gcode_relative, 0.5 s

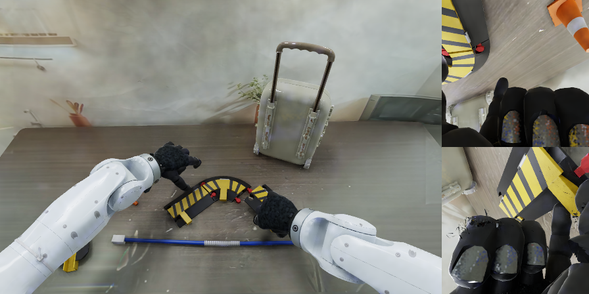R 375 -132 60, -2 0 -100, -80 -60 2, 13, tips 16 -150 194, 13 -164 185, 3 -134 103, 12 -132 88, 23 -131 82. L 528 109 77, -6 -25 -97, 97 -26 1, 63, tips -56 123 191, -48 197 187, -32 128 99, -19 132 92, -5 139 85. Camera 79 -11 700, 67 2 -74, 0 -100 -2

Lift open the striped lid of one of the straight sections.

T1 G91 G1 X5.1 Y18.8 Z-7.2 A0.1 B0.1 C2.6 S0.0
T2 G91 G1 X0.0 Y0.0 Z0.0 A0.0 B0.0 C0.0 S64.5
